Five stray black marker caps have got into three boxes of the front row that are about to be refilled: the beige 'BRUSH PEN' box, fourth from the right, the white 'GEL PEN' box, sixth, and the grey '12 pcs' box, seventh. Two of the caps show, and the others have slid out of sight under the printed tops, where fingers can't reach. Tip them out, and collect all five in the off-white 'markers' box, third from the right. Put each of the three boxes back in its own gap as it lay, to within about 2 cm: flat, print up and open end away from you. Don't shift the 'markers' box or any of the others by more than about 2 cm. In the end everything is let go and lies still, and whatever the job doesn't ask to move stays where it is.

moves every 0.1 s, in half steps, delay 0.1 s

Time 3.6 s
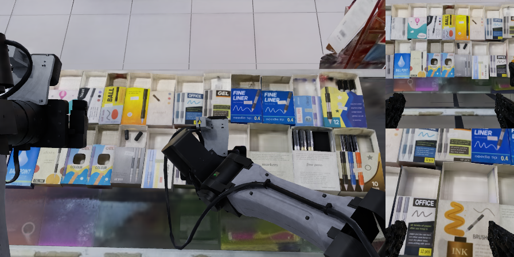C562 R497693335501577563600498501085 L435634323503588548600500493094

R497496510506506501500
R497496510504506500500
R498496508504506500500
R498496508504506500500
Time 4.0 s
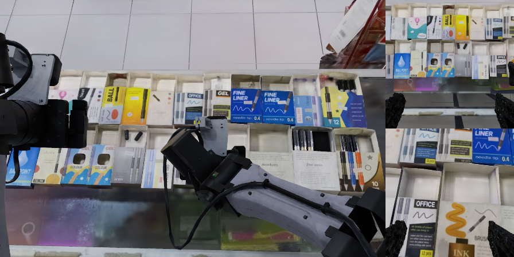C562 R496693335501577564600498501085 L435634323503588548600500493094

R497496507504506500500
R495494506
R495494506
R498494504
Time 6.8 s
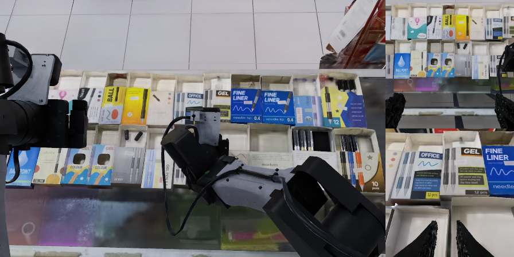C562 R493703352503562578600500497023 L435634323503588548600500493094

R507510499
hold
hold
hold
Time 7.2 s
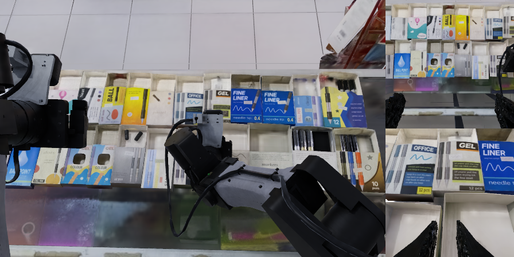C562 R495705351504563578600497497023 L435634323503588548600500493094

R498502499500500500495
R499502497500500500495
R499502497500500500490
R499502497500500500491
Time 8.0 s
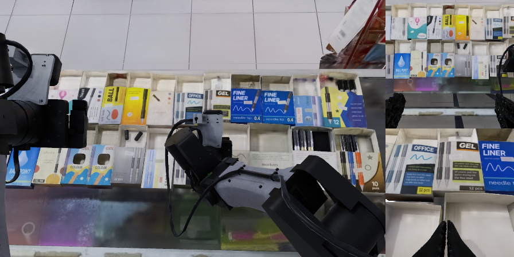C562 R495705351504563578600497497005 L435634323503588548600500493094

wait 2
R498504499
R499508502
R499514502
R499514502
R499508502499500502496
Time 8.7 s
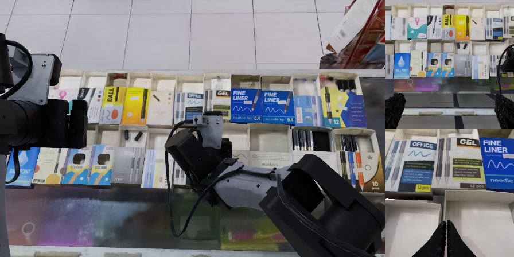C562 R495707351504563577600497497005 L435634323503588548600500493094

R500504500
R501506498
R499506497
R499504497
R500496496500500500505
R503486495
R503472495
R504460495
R504440495
R504422495
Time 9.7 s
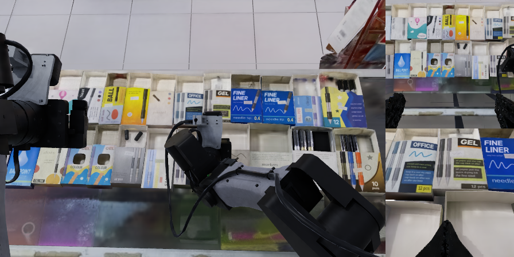C562 R495707351504563577600497497002 L435634323503588548600500493094

R502398501
R494376508505500504500
R490390511505500507500
R495416506505500504500
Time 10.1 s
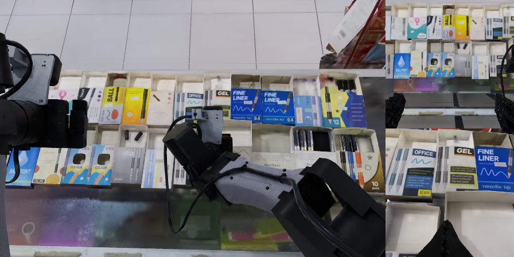C562 R495699351505564576600495497002 L435634323503588548600500493094

R500446500
R502460496
R497456501
R496454503506500505500
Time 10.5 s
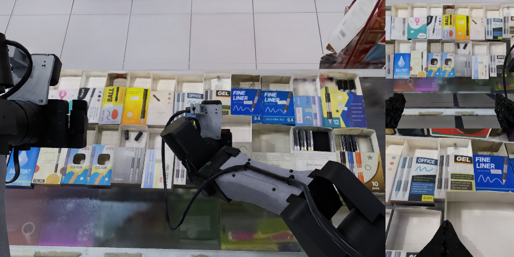C562 R495696351506565576600495497002 L435634323503588548600500493094

R496454505505500507500
R495460506505500507500
R496476505
R497496501
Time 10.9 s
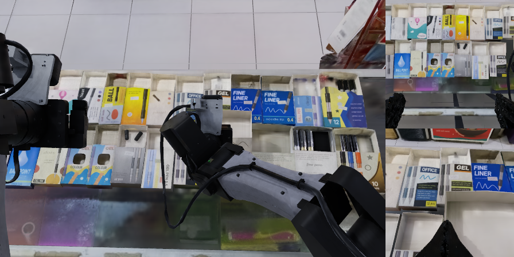C562 R495690352504563578600497497002 L435634323503588548600500493094

R501510498
R501510498
R501508498
R501508498
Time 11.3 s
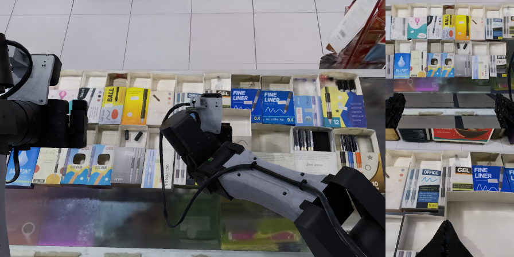C562 R494690352503563578600498497002 L435634323503588548600500493094

R501508498
R501508498
R501508498
R501508498
R503506499
R501494498492504512500
R501480498483508525500
R504464500477512538500
R505444503477514547500
R507434499476516550500
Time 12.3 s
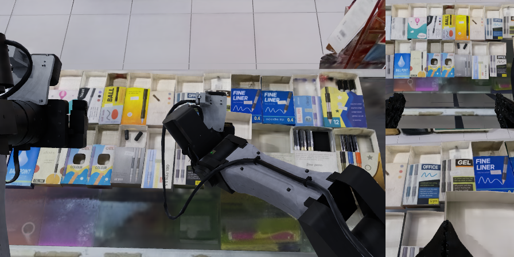C562 R495690351500570572600507493002 L435634323503588548600500493094

R507434495476514550500
R509442491473514551500
R512448488471512550500
R515450487471512550500
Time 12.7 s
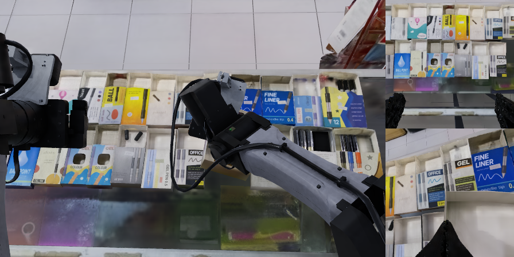C562 R498682352489576564594528483002 L435634323503588548600500493094

R512446488473512551500
R512444488473512551500
R513444491474512554500
R515444492474510554500
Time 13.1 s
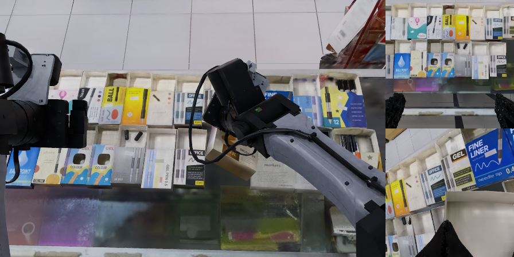C562 R502678352476581554584545470002 L435634323503588548600500493094

R518444491474510554500
R518448491474510554500
R517448493476508555500
R517458493476508555500
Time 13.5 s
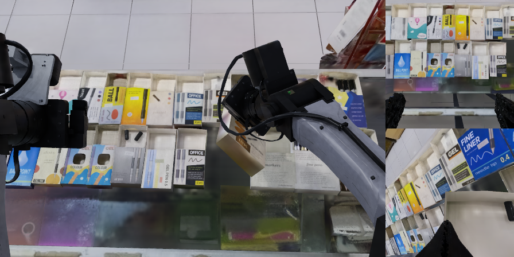C562 R509675353462581545568557455002 L435634323503588548600500493094

R518464495476508555500
R517472497478508556500
R517484497476506555500
R516500499476506555500
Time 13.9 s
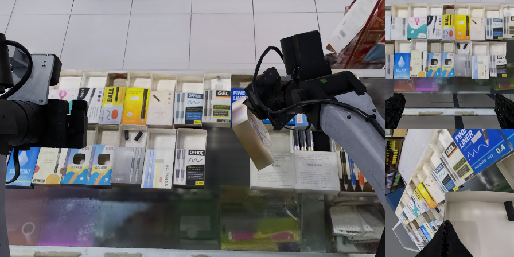C562 R515672354447575540549565442002 L435634323503588548600500493094

R517514502474506554500
R516526508473506556500
R515534516473506556500
R515538519473506556500
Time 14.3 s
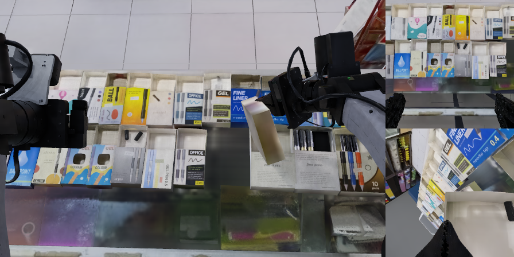C562 R521674355434566536529567431002 L435634323503588548600500493094

R516536517473506556500
R516526517475506557500
R517520515477506558500
R507512508483502545500
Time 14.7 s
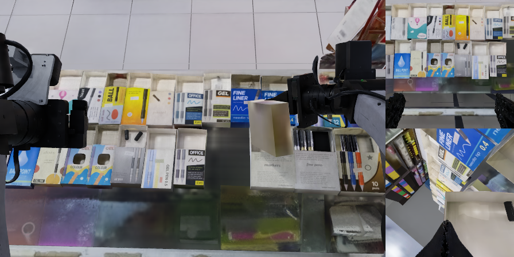C562 R526680359423554534508561421002 L435634323503588548600500493094

R506508505484502541500
R505506503485502540500
R510510503484502539500
R508514502485500531500
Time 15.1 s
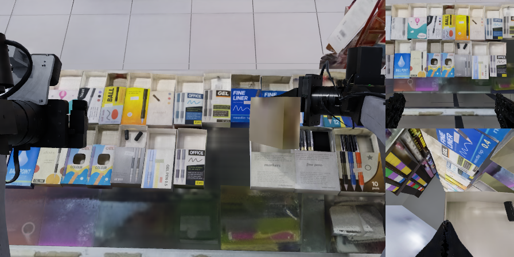C562 R529680361416542534494555417002 L435634323503588548600500493094

R504514500487500527500
R504512497489498528500
R506514496488500530500
R510520498486500529500
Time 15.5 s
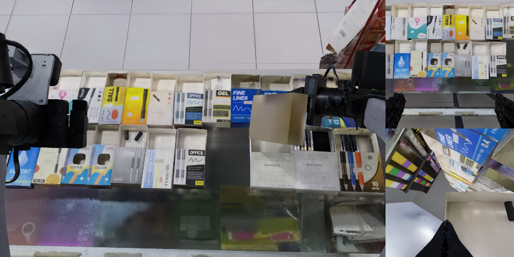C562 R531681362413536535486550415002 L435634323503588548600500493094

R510520498486500529500
R504514497490498522500
R499510493494496517500
R497508492496494513500
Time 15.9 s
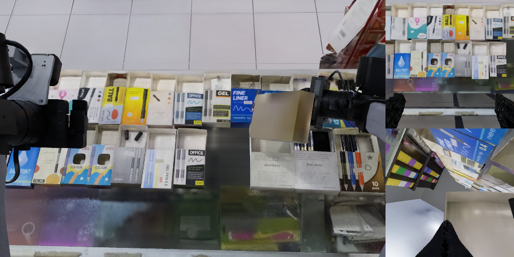C562 R532683363412530536480545413002 L435634323503588548600500493094

R496510489497494512500
R496512489495494511500
R498514490496496509500
R498514490494496508500
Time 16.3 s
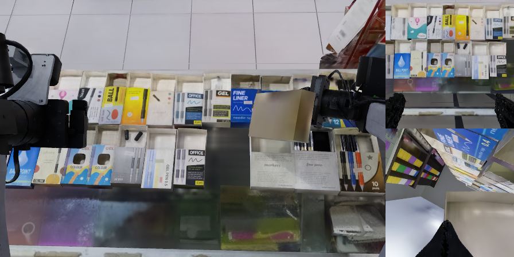C562 R532683363411528535480544413002 L435634323503588548600500493094

R499508493497498505500
hold
hold
hold
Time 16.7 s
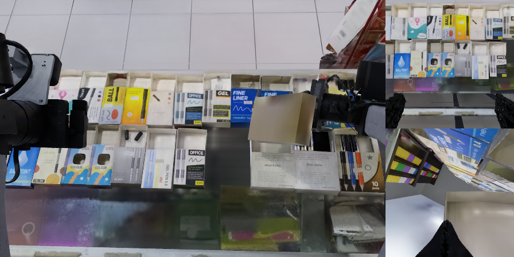C562 R532684362409526533479542412002 L435634323503588548600500493094

hold
hold
R491490496507496486500
R478478490516494472500
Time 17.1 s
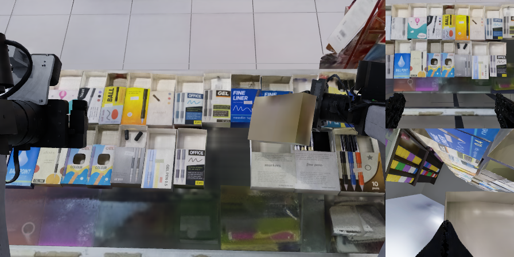C562 R532684362409525533479542412002 L435634323503588548600500493094

R469462487524490459500
R462438486533488449500
R459416484541486447500
R462412482542488445500
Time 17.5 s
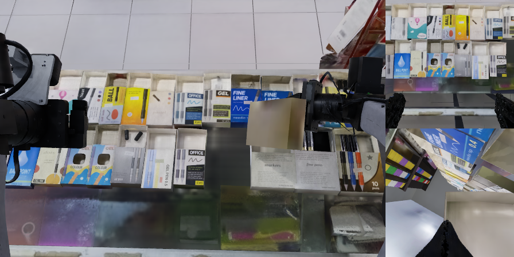C562 R528683359412536531490550414002 L435634323503588548600500493094

R466424479539488443500
R468434478537490442500
R471440477537490442500
R473442474537490442500
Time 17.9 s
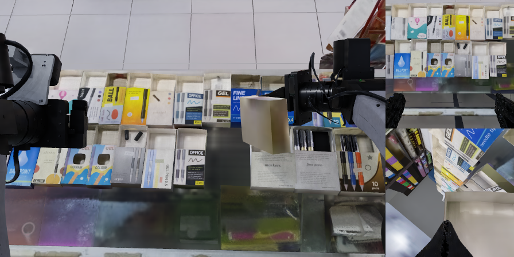C562 R521673357419550532509564424002 L435634323503588548600500493094

R475444479538490440500
R474448485539490441500
R474460490541490442500
R476468490541492442500
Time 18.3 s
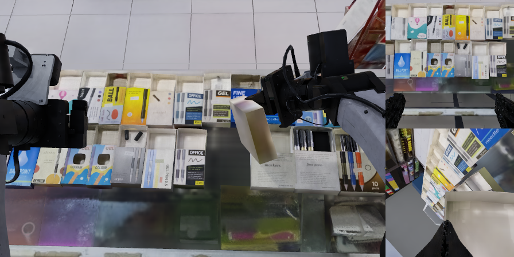C562 R513669353430563534531569434002 L435634323503588548600500493094

R478476496544492441500
R479476499546492442500
R482478505548492443500
R485478508548492443500
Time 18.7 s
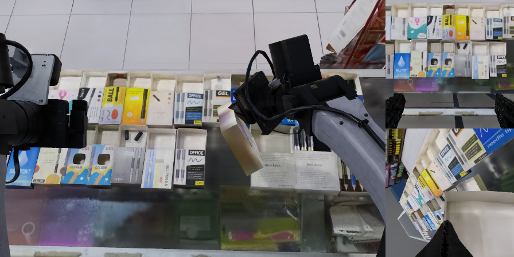C562 R506672350444574537552567447002 L435634323503588548600500493094

R487482514549492444500
R487484518551492445500
R487490523551492445500
R489498523551492445500
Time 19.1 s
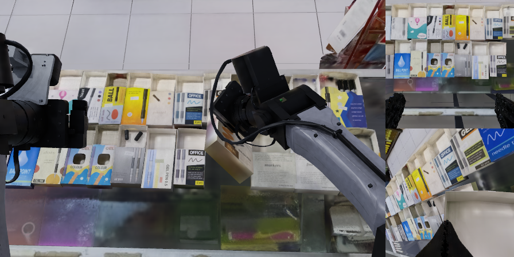C562 R500674348458579545571560462002 L435634323503588548600500493094

R492506525549492444500
R493514528548494441500
R495520529548494441500
R497522530548494441500
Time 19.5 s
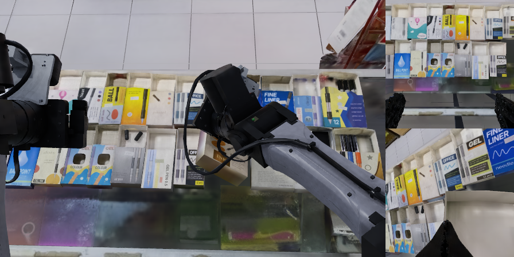C562 R495677348471578556585547478002 L435634323503588548600500493094

R501520530548494443500
R503514530549494444500
R506506529546494451500
R507500528541496456500
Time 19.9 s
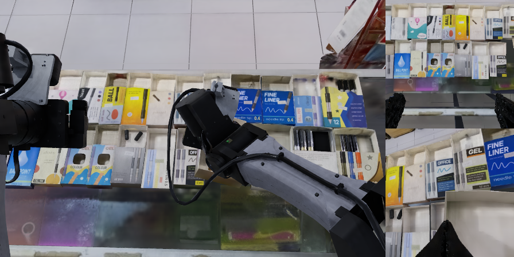C562 R492685348485574565596528491002 L435634323503588548600500493094

R509488527537498465500
R508482524532500471500
R508492520526502479500
R507500517521504484500
